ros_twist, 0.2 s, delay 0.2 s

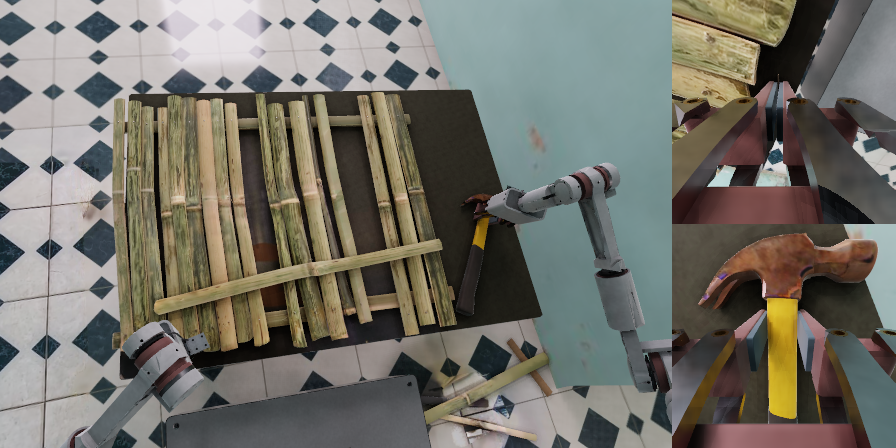R 555 -477 17, 22 -12 -97, -46 -89 0, 25. L 321 220 16, -2 1 -100, -94 -35 2, 2. Camera 256 90 873, 34 -21 -92, -15 -97 17

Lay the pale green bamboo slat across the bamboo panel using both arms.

right_twist: {linear: {x: 0.000, y: 0.000, z: 0.000}, angular: {x: 0.00, y: 0.00, z: 0.00}}
right_gripper: {position: 0.000}
left_twist: {linear: {x: -0.005, y: -0.002, z: 0.000}, angular: {x: 0.00, y: 0.01, z: -0.02}}
left_gripper: {position: 0.016}
